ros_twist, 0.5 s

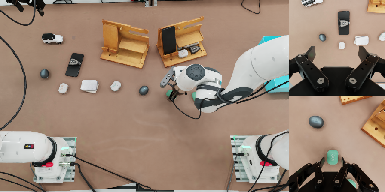R 305 -113 33, 11 14 -98, 81 -59 1, 67. L 541 508 419, -4 6 -100, -23 -97 -5, 88. Camera -48 26 1045, 32 2 -95, -1 -100 -3

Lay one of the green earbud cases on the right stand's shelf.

right_twist: {linear: {x: 0.000, y: 0.002, z: -0.010}, angular: {x: 0.00, y: 0.00, z: 0.00}}
right_gripper: {position: 0.067}
left_twist: {linear: {x: 0.000, y: 0.000, z: 0.000}, angular: {x: 0.00, y: 0.00, z: 0.00}}
left_gripper: {position: 0.088}
